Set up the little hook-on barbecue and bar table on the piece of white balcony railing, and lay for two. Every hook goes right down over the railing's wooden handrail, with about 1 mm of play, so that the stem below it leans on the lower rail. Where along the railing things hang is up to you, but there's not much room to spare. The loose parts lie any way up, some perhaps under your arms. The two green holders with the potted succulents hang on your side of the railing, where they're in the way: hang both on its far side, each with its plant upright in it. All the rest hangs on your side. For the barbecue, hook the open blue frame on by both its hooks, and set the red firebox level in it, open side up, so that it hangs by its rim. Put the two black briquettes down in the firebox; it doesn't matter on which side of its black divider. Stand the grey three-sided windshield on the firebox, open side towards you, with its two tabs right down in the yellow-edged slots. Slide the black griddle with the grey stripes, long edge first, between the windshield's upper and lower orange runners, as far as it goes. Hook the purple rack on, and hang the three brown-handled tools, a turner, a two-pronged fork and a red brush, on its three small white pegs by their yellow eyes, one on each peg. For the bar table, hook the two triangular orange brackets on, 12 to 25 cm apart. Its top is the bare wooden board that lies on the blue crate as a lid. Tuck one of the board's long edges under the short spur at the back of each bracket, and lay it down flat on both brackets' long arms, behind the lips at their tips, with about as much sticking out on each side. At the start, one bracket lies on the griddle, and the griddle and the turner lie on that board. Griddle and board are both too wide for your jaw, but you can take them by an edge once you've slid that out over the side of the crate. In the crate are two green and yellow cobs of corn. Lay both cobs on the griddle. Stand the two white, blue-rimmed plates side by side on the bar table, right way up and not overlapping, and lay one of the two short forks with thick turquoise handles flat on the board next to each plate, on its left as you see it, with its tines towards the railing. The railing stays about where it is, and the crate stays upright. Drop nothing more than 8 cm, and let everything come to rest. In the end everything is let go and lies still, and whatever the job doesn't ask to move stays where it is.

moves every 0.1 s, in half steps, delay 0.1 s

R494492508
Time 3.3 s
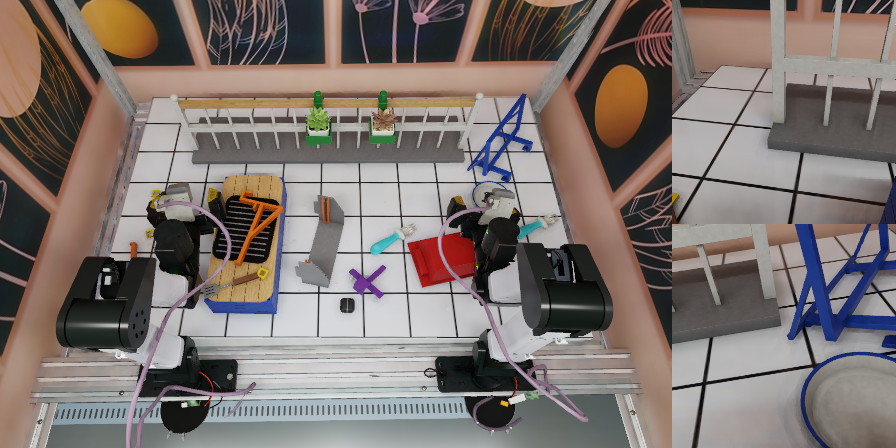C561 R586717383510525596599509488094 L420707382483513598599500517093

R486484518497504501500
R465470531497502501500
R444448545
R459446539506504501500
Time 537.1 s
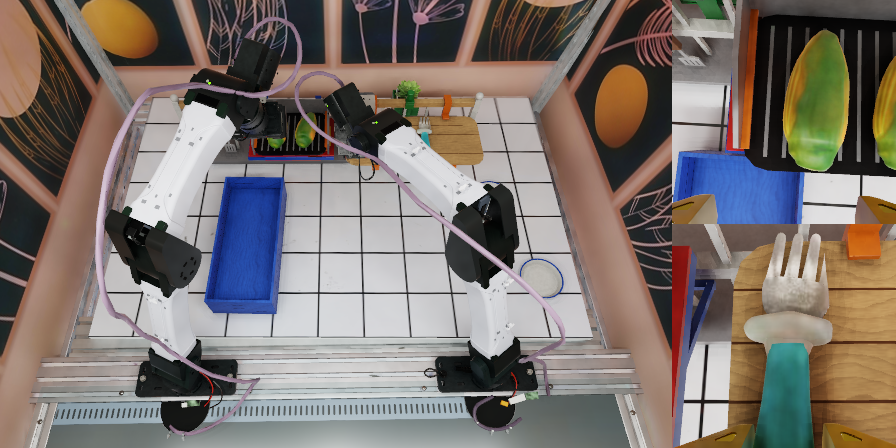C561 R515695407500578563600499501026 L465672399499584554600498505048

R498504508
R499506506
R499504506
R499504506
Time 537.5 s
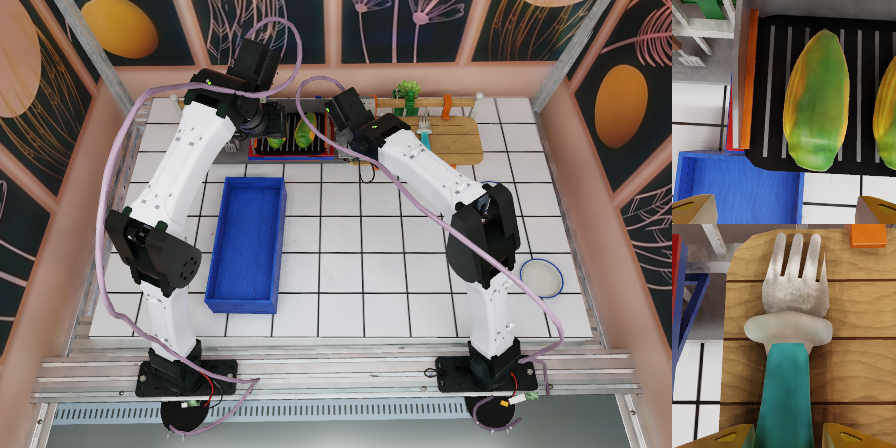C561 R516698407500578563600499501026 L465672399499584554600498505048

R499506506
R499506506
R500502504
R497498505
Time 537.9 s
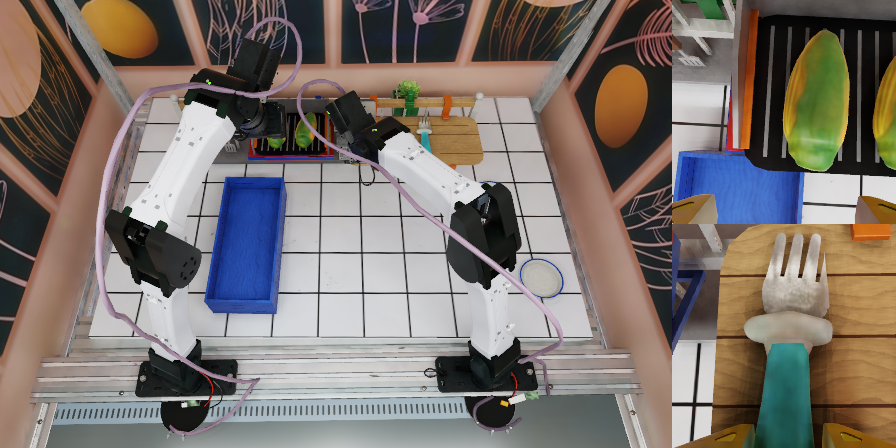C561 R516700407500577563600499501026 L465672399499584554600498505048

R498498504
R498496504
hold
hold
R497498501499500502514
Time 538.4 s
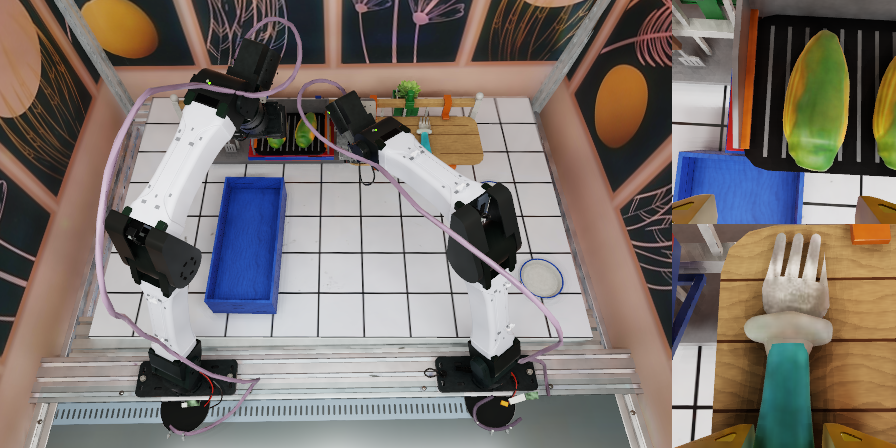C561 R516700408500577564600500501026 L465672399499584554600498505048

R497498501499498502514
R497498501499498502512
hold
R496498500
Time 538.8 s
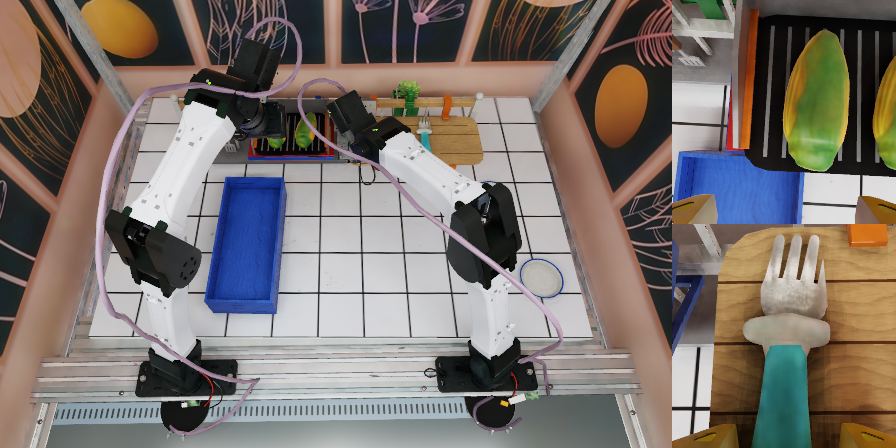C561 R516700408500577564600499501039 L465672399499584554600498505048

R496498500
R496498500
hold
hold
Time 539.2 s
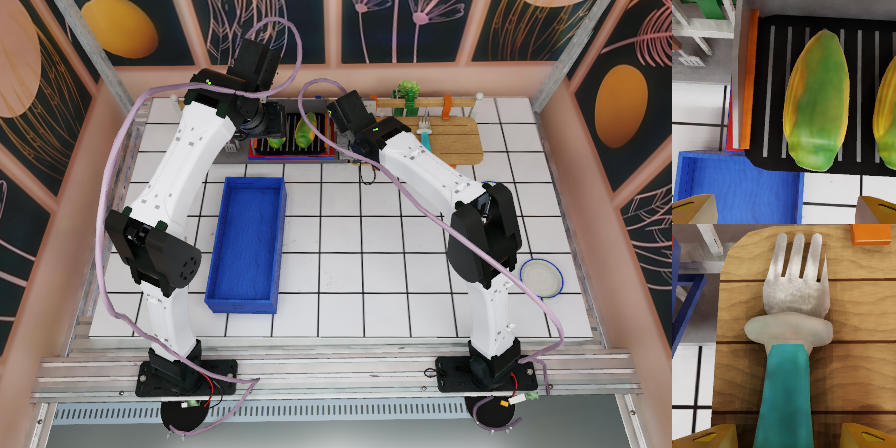C561 R516700408499577563600500502039 L465672399499584554600498505048

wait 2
R501492494499500497500
R501486485
R499470477
R501458469
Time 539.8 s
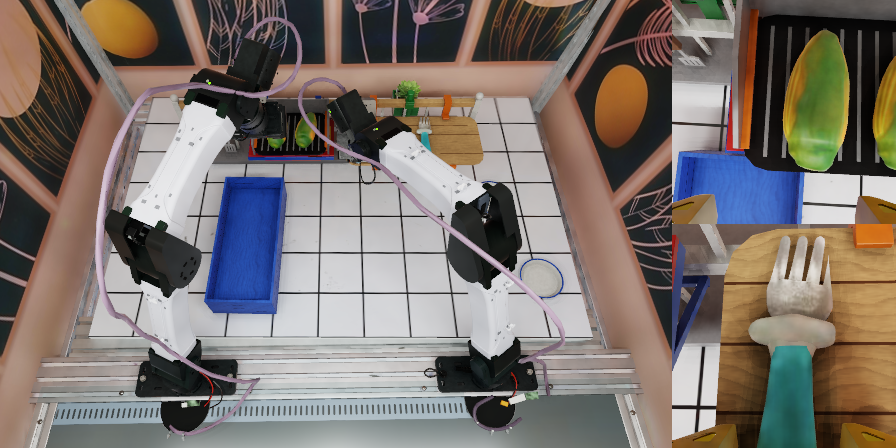C561 R516699408498577564600501502039 L465672399499584554600498505048

R501446464
R501444460500502496500
R506452455498502495500
R513460455496504495500
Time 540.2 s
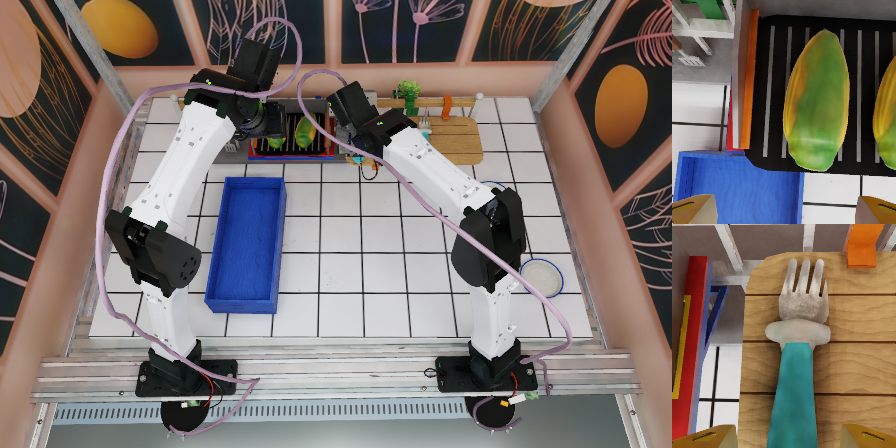C561 R515691405496576565600502503039 L465672399499584554600498505048

R536482454492508498489
R554500454486510501489
R576514452485512508494
R588528450480512512500
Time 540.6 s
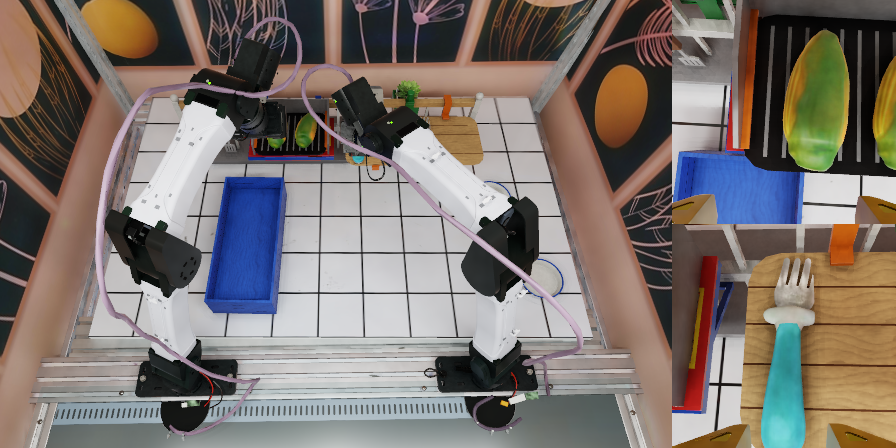C561 R518684400495576565600504504029 L465672399499584554600498505048

R569534464484510509500
R560528469486508513500
R556528467487506516500
R556532464487506516500
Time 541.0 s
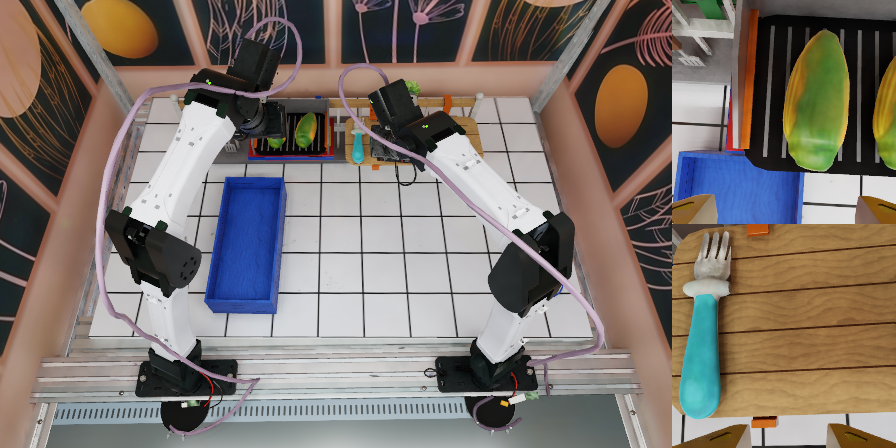C561 R531684395494579561600509498029 L465672399499584554600498505048

R565526464488508514500
R566524465488508514500
R566530461486506513500
R569534460486504513500
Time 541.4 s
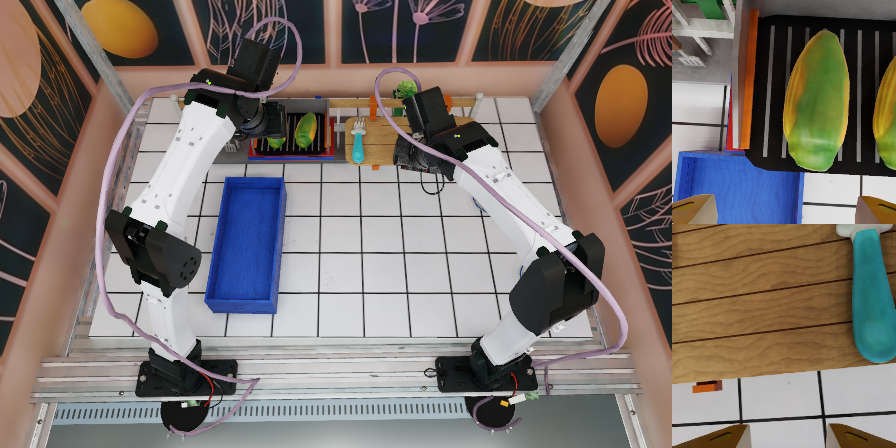C561 R543685389492581558598516492029 L465672399499584554600498505048

R568538457484502512500
R562538461484502512500
R563540468486500513500
R565546471485500515500
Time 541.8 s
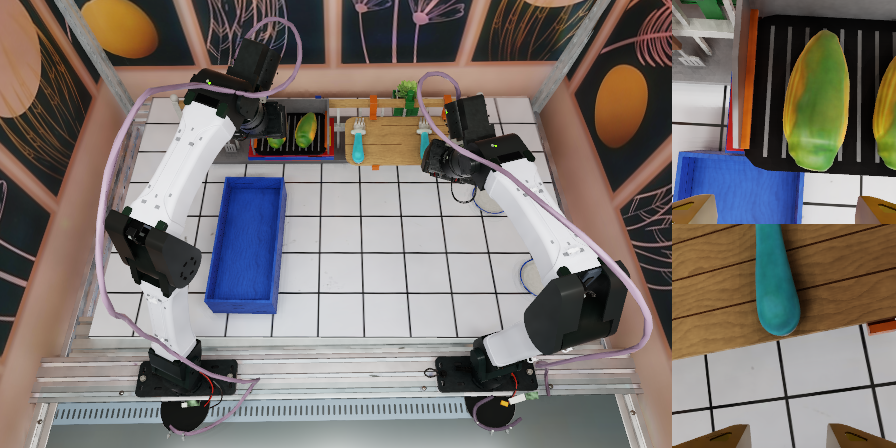C561 R557686384490582556597522485029 L465672399499584554600498505048

R554548475486500513500
R553552485489498512500
R550558495489498512500
R546558499491498513500
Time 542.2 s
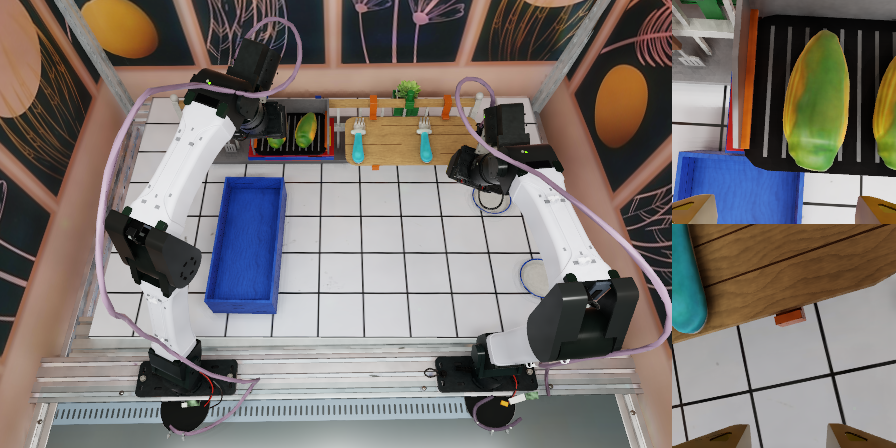C561 R569690382488584553594527480029 L465672399499584554600498505048

R551566502489500512500
R547578505486498513500
R549590506483498516500
R529582504484496514500
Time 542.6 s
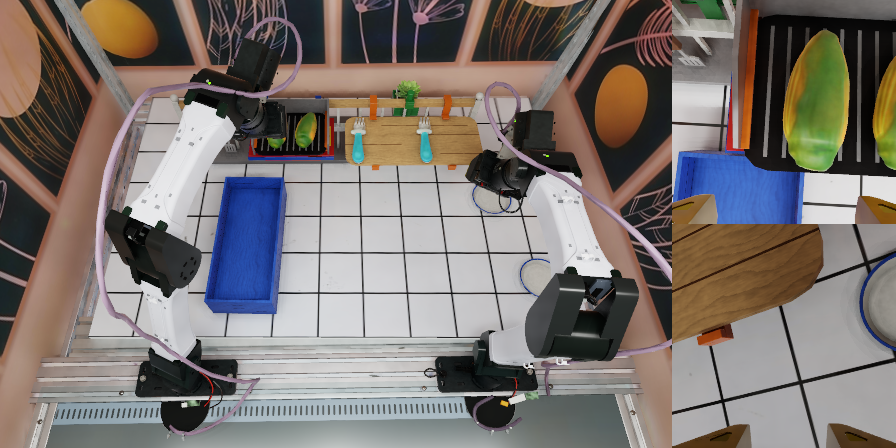C561 R580695382486584553592531475029 L465672399499584554600498505048

R531580501484498514500
R538576500485498515500
R549580501485500515500
R562584504484504517500
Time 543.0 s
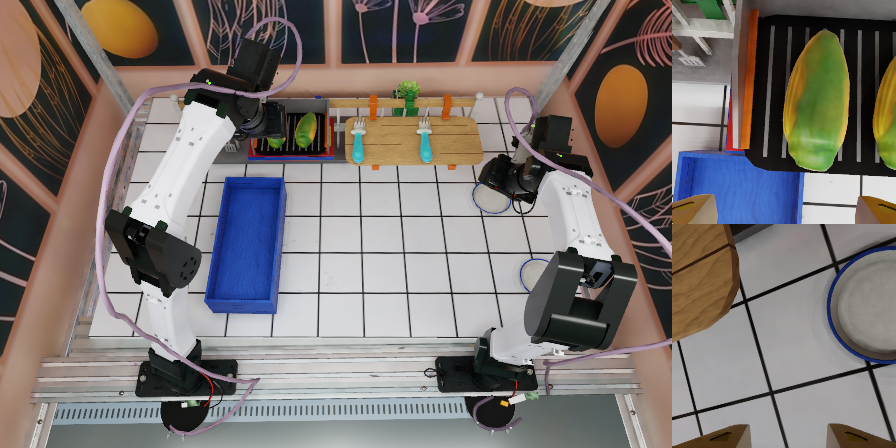C561 R589701384484585550590534472029 L465672399499584554600498505048

R560580507486502518500
R556572510489500517500
R553566510491500516500
R547554514494500515500
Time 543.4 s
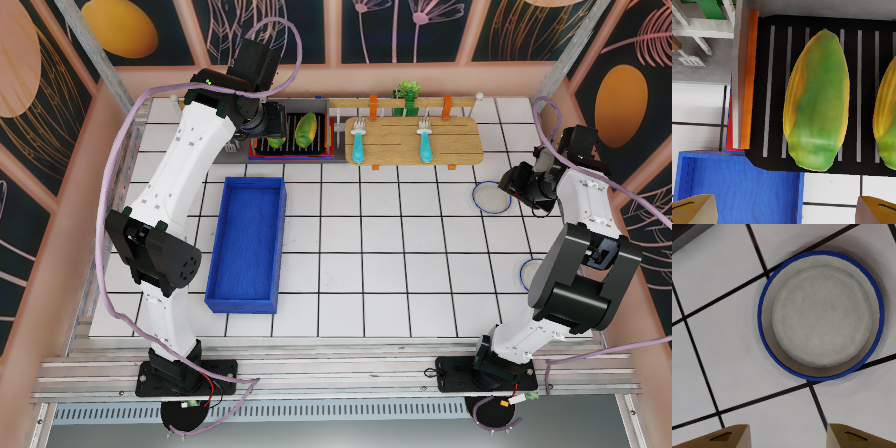C561 R601711384482587546586537465029 L465672399499584554600498505048

R540544515495500513500
R531540514495500513500
R514534508494498511500
R508536502493498512500
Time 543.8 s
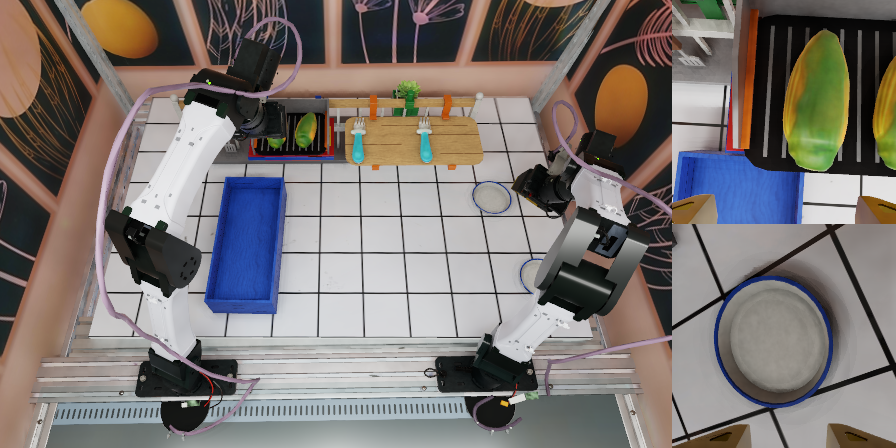C561 R609714385481587546584539462029 L465672399499584554600498505048

R504538497492498511500
R506542494491500513500
R504542493489500512500
R502540492491500513500
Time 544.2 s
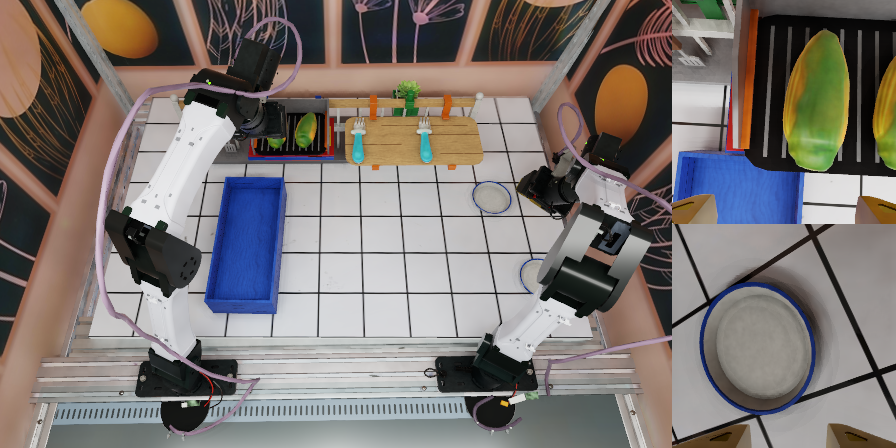C561 R612716385480587546583540461029 L465672399499584554600498505048

R502540492491500513500
R502540492489500512500
R499540493489500512500
R494536494492500511500
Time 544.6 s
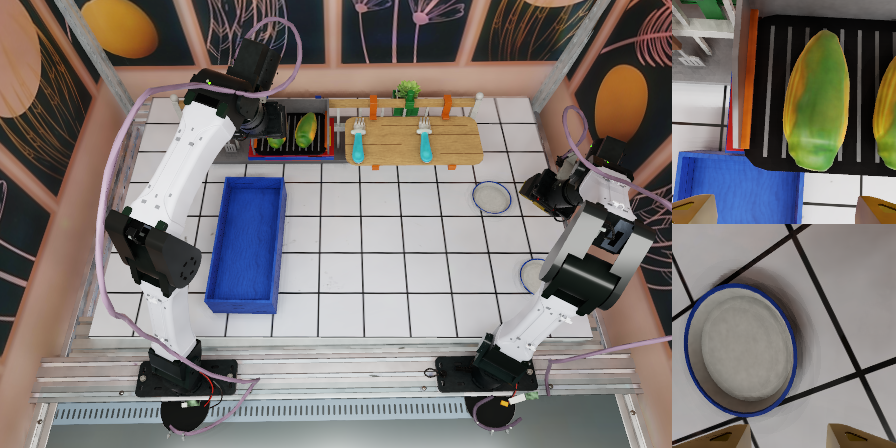C561 R614718385480587545582540459029 L465672399499584554600498505048

R489532494492498511500
R489530494492498511500
R489530494492498511500
R489530494492498511500
R489526494493498510500
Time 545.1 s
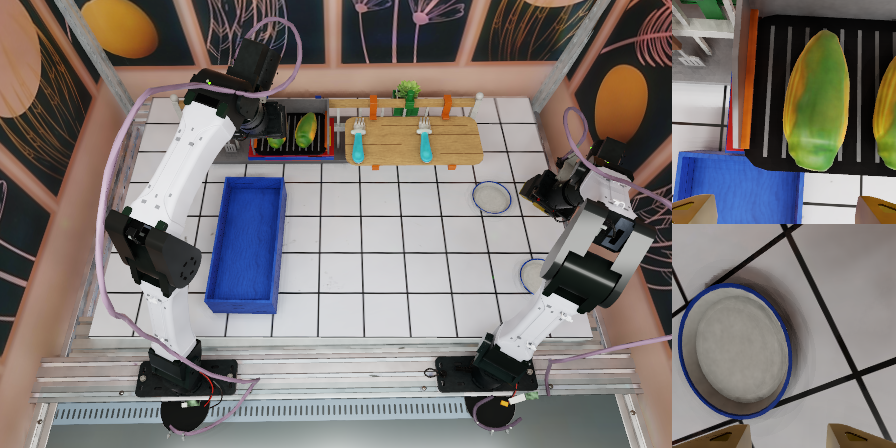C561 R614719385479587544581541458029 L465672399499584554600498505048

R491516495494500506500
R494506494
R496502495
R496504495
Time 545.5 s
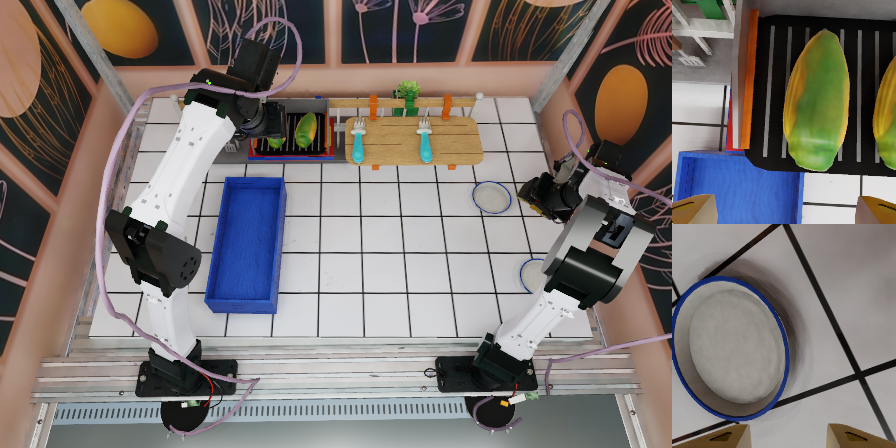C561 R614722384477587543580542458029 L465672399499584554600498505048

R496504495
R496502495
R496504495
R497502496
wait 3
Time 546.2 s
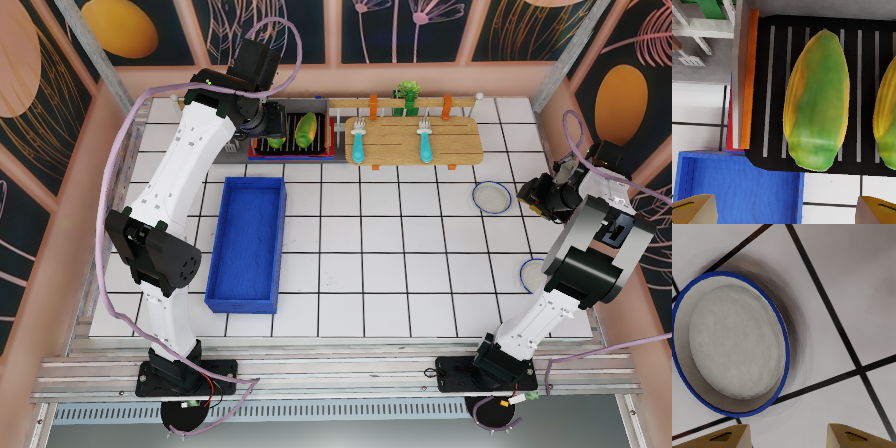C561 R614722384476588542580542458029 L465672399499584554600498505048

hold
R496512516503498499500
R491522529506496497500
R488540535506498497500
R485548537506498497500
R484550530505498496500
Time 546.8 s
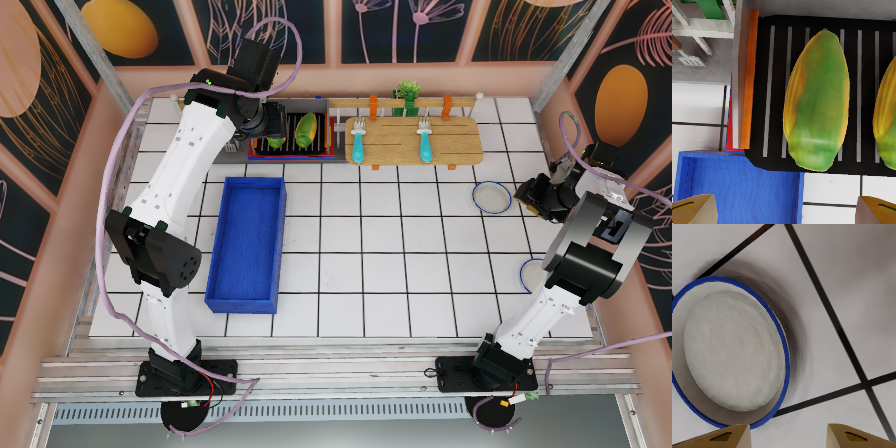C561 R613725386475587542580542458029 L465672399499584554600498505048

R491538520
R496532520505502496500
R501526523507502495500
R499528522506502494500
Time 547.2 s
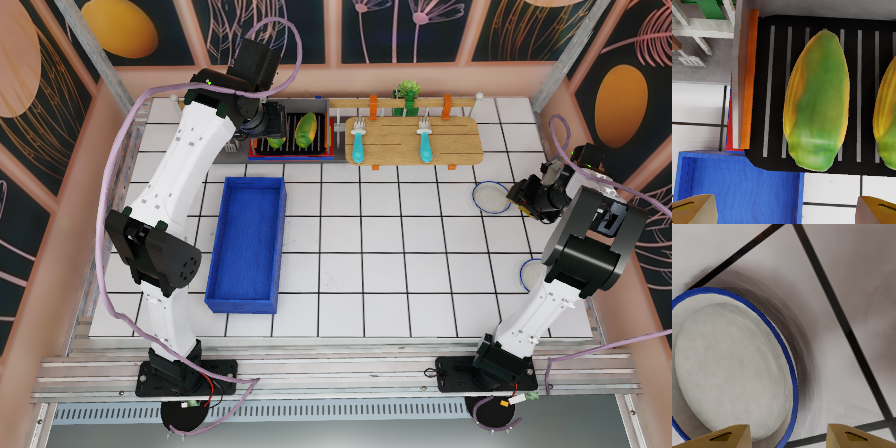C561 R611730388475587542580543459029 L465672399499584554600498505048

R499528520505500496500
R496528512502500496500
R497528505499502497500
R496528500498502499500
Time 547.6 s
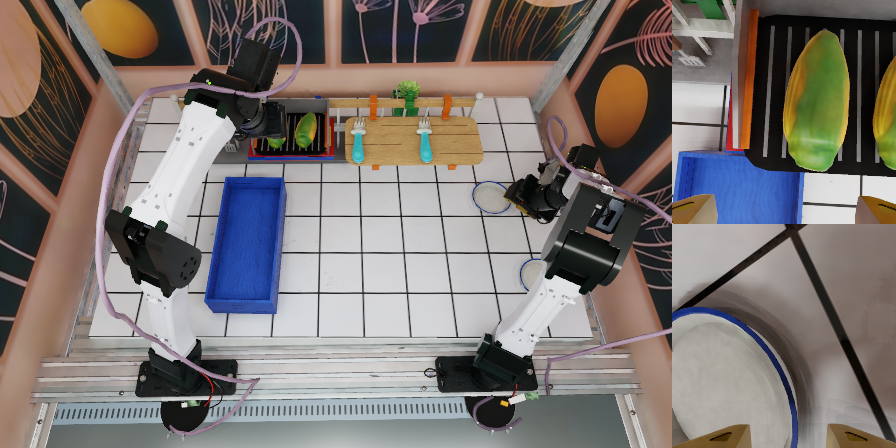C561 R611732391475587543580543459029 L465672399499584554600498505048

R494528499496502500500
R494524499
R496518500
R497512501
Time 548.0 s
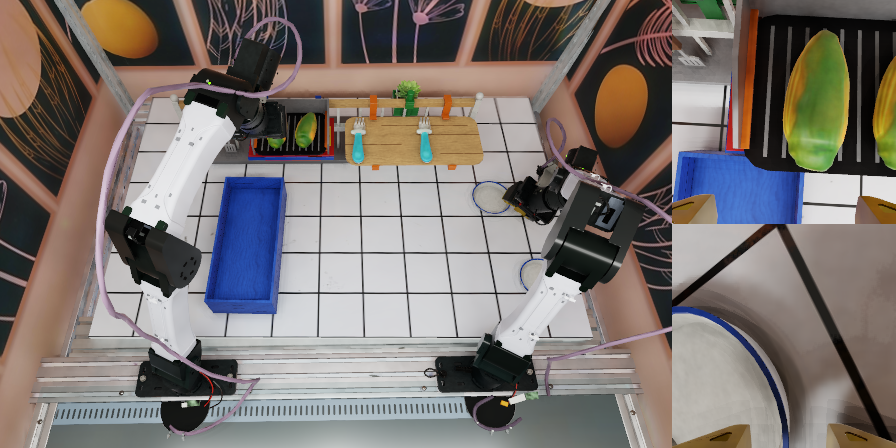C561 R611735391474587542579544458029 L465672399499584554600498505048

R497512501
R497512501
R500510500
R502506501
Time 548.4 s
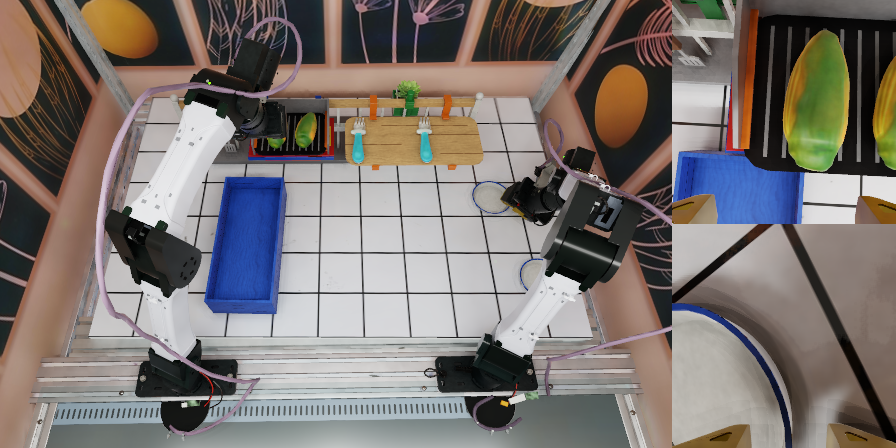C561 R610735391474587542580544458029 L465672399499584554600498505048

R504502502
hold
hold
hold
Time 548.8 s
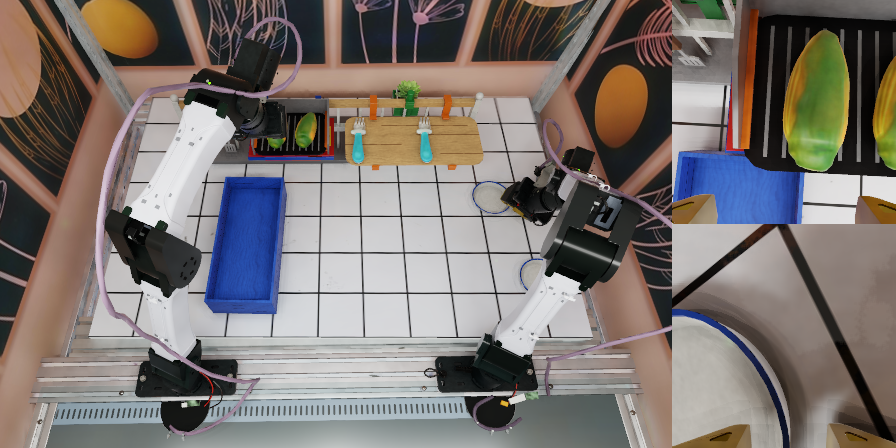C561 R610736391475587542580543458029 L465672399499584554600498505048

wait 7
R499502497500498500472
R499502497500498500472
R498498499502498501490
hold
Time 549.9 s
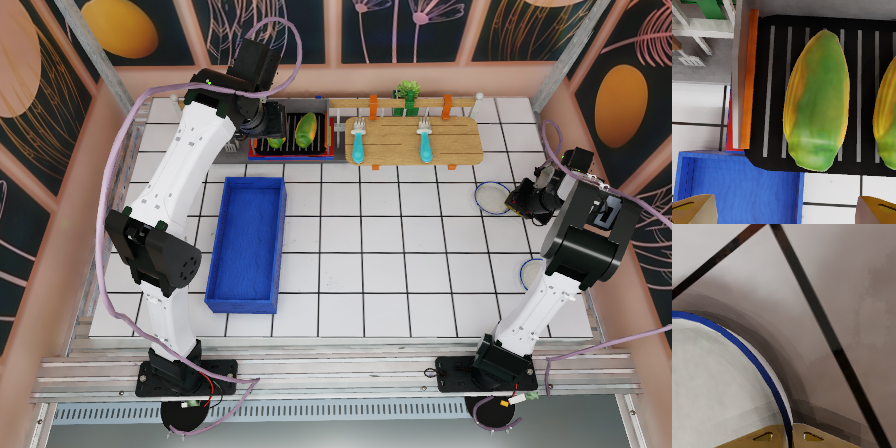C561 R610736391476588541580542457003 L465672399499584554600498505048

hold
hold
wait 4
R497480496499500502499
R497464494
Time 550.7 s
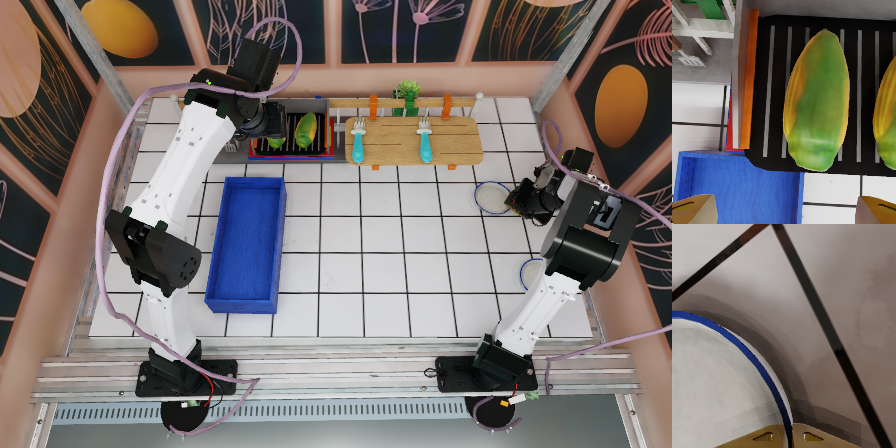C561 R610736391476588542580543458003 L465672399499584554600498505048

R505438487
R515412485
R522382476499500502499
R529358475504498500499
R528344456505498503499
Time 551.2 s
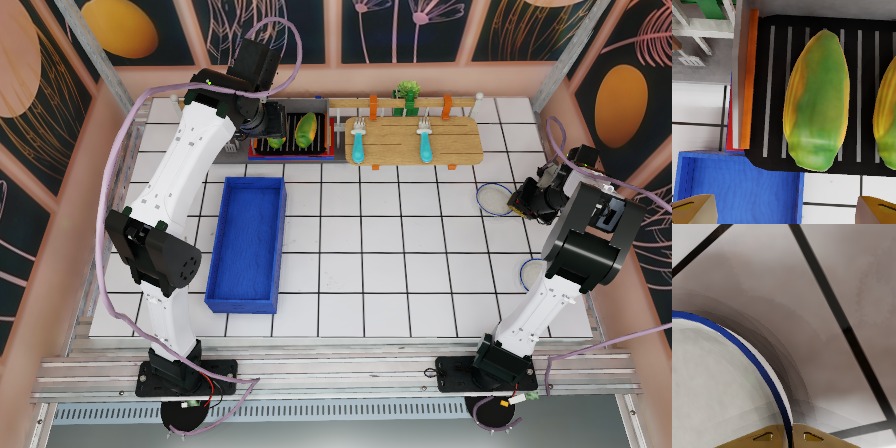C561 R611731387474589537579542456003 L465672399499584554600498505048

R518344437504496505499
R502346424499498506499
R489348419499498506499
R464352435498496504499
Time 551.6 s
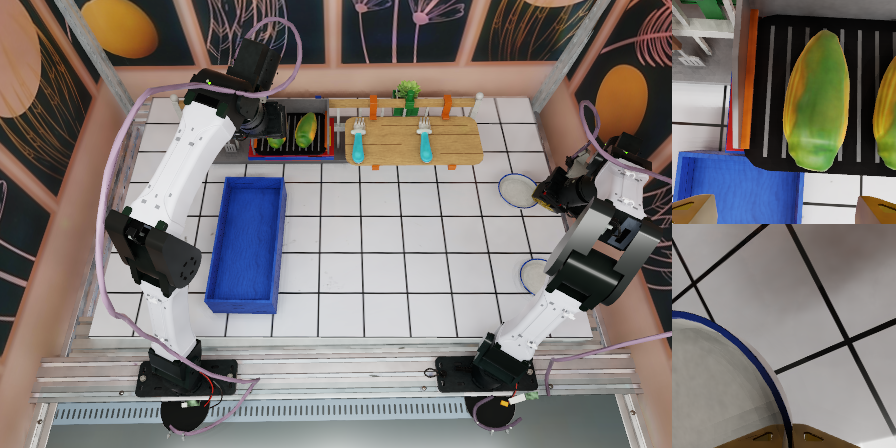C561 R616712380474588539579543456003 L465672399499584554600498505048

R445356450498496499499
R433374480497498496499
R426390506494500494499
R427422527493502496499
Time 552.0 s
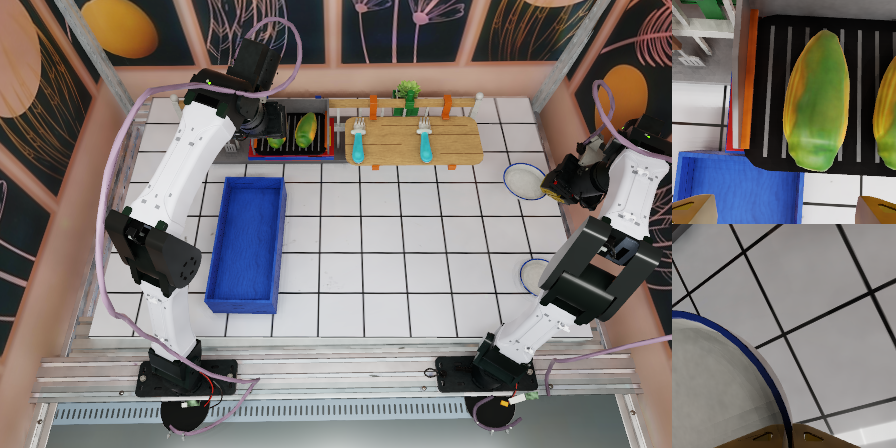C561 R612696375473588538580543458003 L465672399499584554600498505048

R435446538493506496499
R444470540489508499499
R446480546491510500499
R444478549495508497499
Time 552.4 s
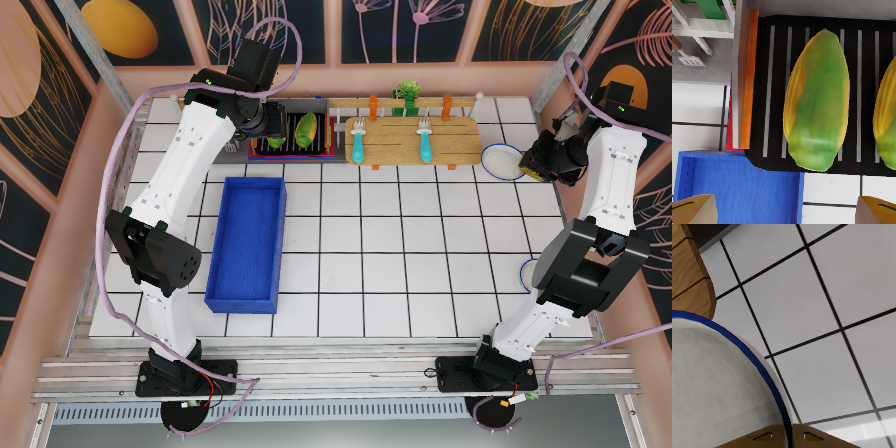C561 R598687383472589535583541462003 L465672399499584554600498505048

R440470549500508496499
R462468537502510496499
R463470539505510496499
R459472544506510497499
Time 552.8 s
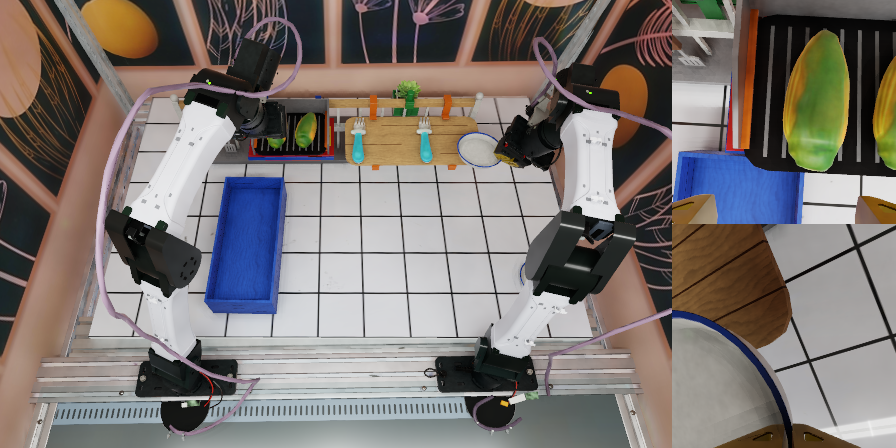C561 R587686389472590534584540463003 L465672399499584554600498505048

R444470554509508496499
R454470548509506496499
R456468549511508497499
R454468552514508496499
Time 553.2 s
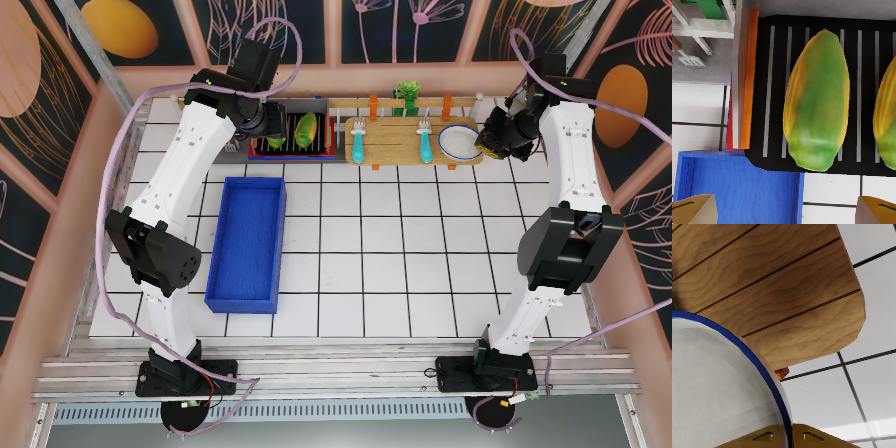C561 R578685394471590533584540464003 L465672399499584554600498505048

R438466557515508497499
R449470548514506499499
R450470546514508499499
R448470547514508499499
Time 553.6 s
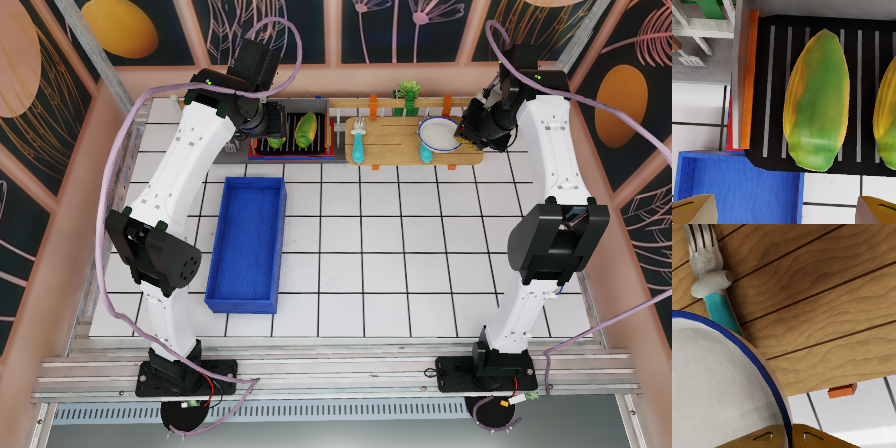C561 R567684399470589534585541466003 L465672399499584554600498505048

R433466553516508500499
R444468545514506499499
R445474543516506500499
R449478545516508500499
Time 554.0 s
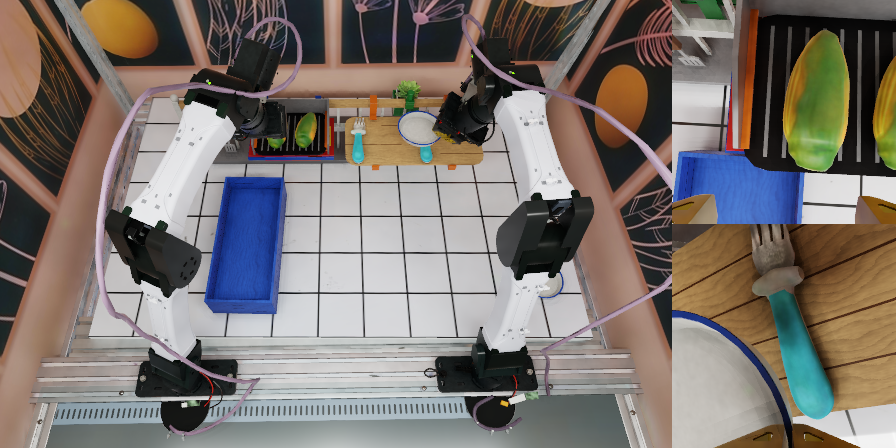C561 R557683402469589535585542469003 L465672399499584554600498505048

R443478547516506500499
R447490544515506501499
R461498538512506502499
R479502532511508501499
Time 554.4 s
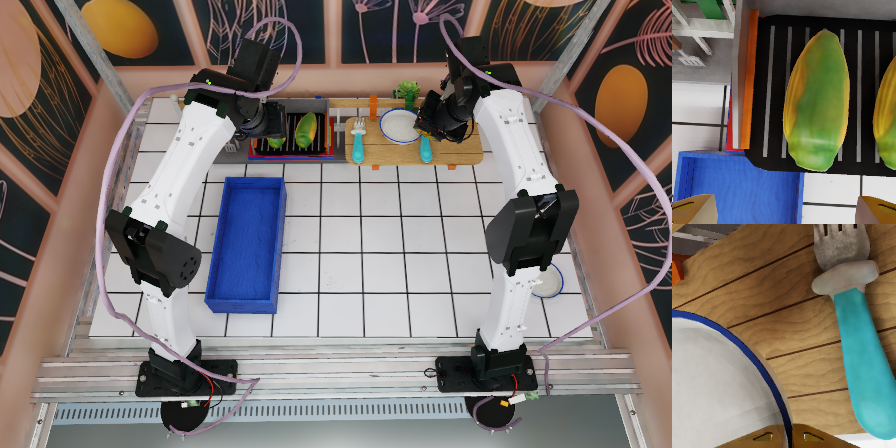C561 R547685405468588536586543471003 L465672399499584554600498505048

R485512528507508499499
R485516524504506497499
R489514521504506497499
R494514520504506497499
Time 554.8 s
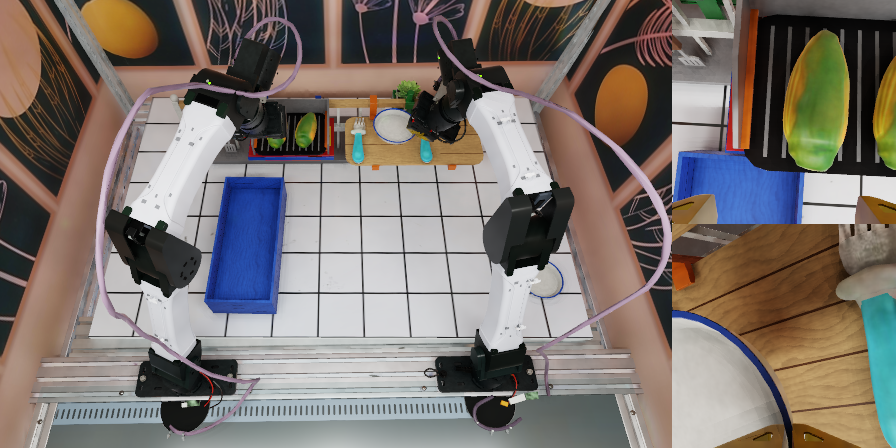C561 R544687407467587536585544472003 L465672399499584554600498505048

R500512516504508497499
R502512517504506497499
R502508517504506497499
R501502519505506498499
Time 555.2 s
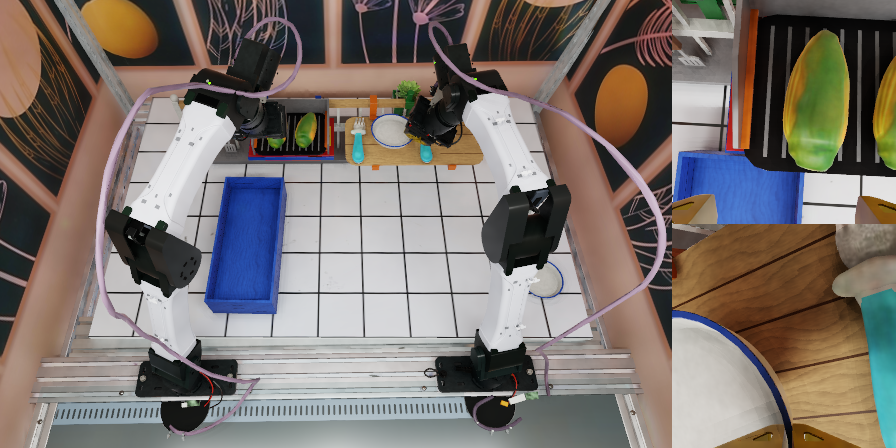C561 R544690406468588534586543471003 L465672399499584554600498505048

R501498519505506498499
R502498517505506498499
R502498517505506498499
R500498516505506498499
R500498516505506498499
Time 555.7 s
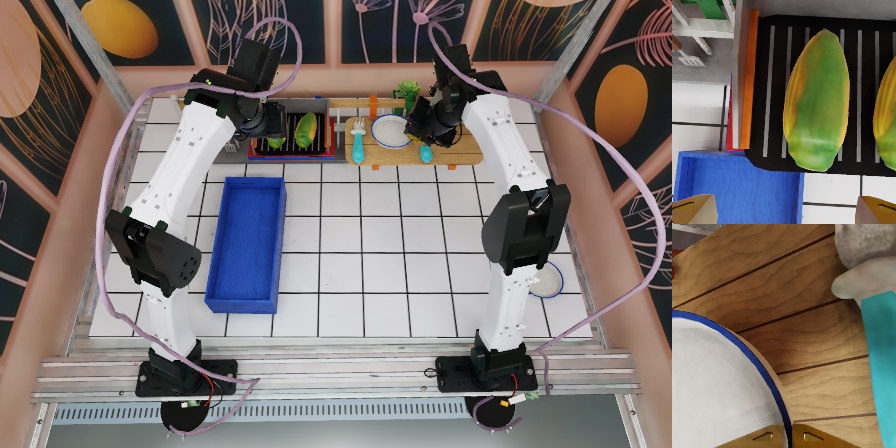C561 R544690407468588534586543471003 L465672399499584554600498505048

R501498514505506498499
R501498512504504497499
R499498506
hold
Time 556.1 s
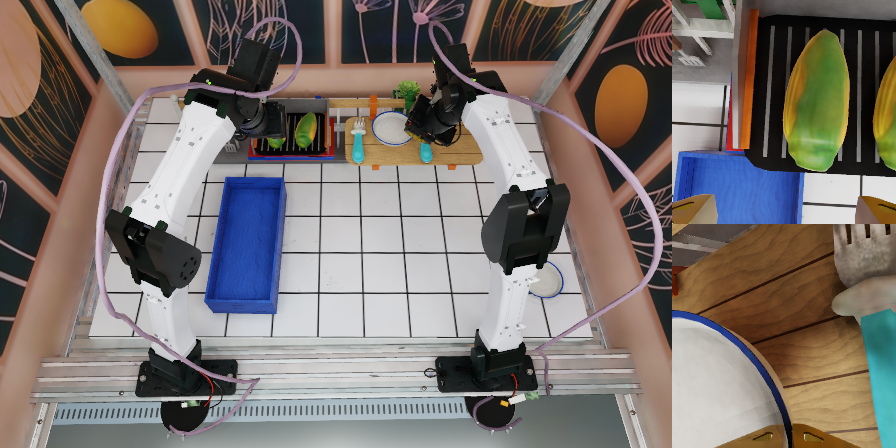C561 R544691408469588537585543470003 L465672399499584554600498505048

R499494502
R499492502
R501492503
R501492503
R499492502
R499492502
R499492502
R499494502
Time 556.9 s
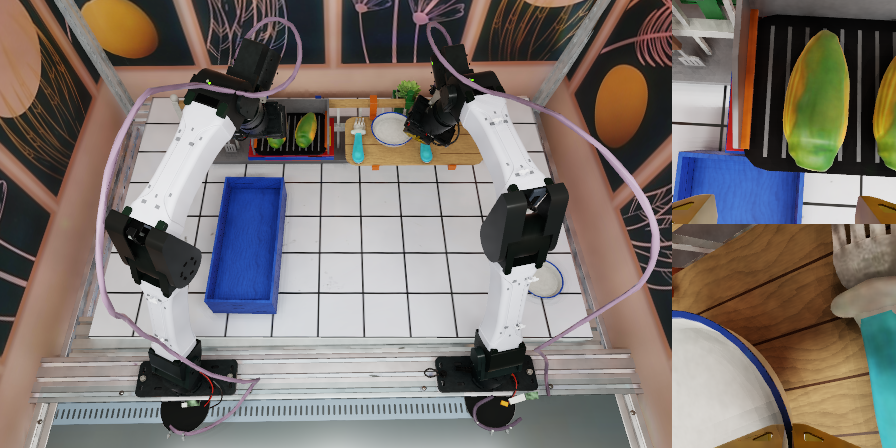C561 R544691409470588537585542469003 L465672399499584554600498505048

R500496500
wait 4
R501506498
R501510498
R501520498499500497499
R501528498498500495499
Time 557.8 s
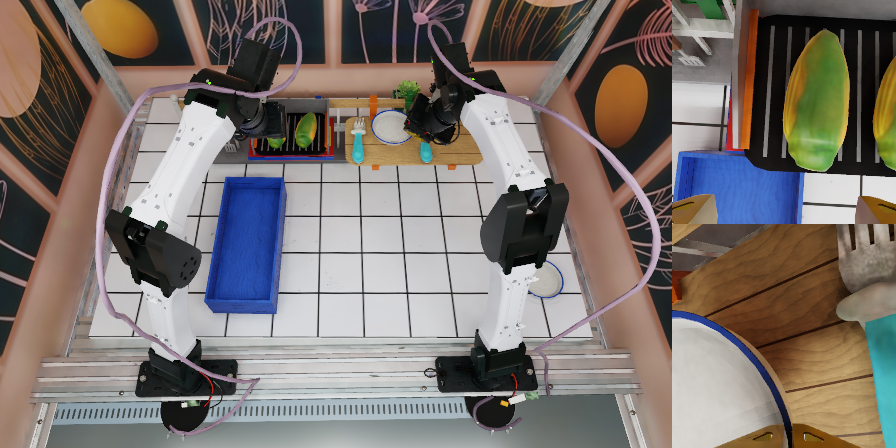C561 R544690409470587538585543470003 L465672399499584554600498505048

R501530498
R502532496
R502532496498500495499
R502536496497500494499
